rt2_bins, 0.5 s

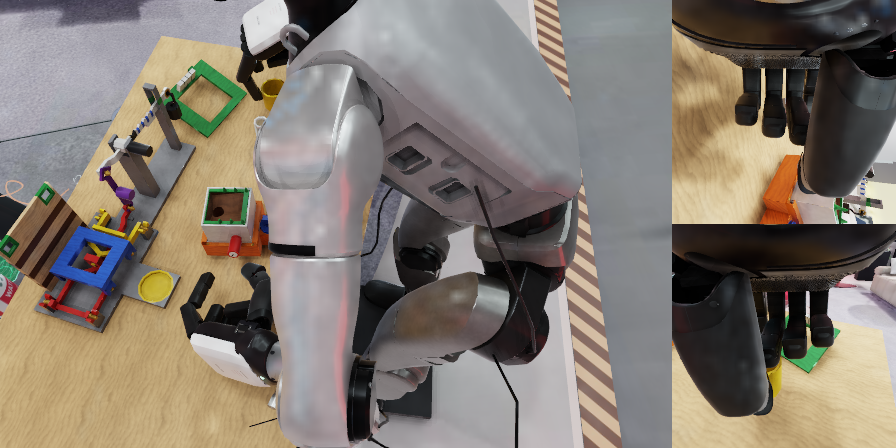R 161 -245 238, -4 14 -99, 90 44 3, 43, tips 6 82 206, -10 177 199, -14 79 131, -32 79 122, -51 87 115. L 138 114 245, 32 -94 9, -93 -29 23, 42, tips -55 -88 193, -71 -180 185, -50 -79 119, -66 -78 108, -83 -83 96. Camera -54 359 879, 8 -48 -87, -99 -17 0

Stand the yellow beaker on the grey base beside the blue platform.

0 129 128 129 127 128 128 191 128 128 128 128 128 128 128 128 128 128 128 128 128 128 128 128 168 141 136 165 160 114 129 132 127 128 124 128 128 128 128 128 128 128 128 128 128
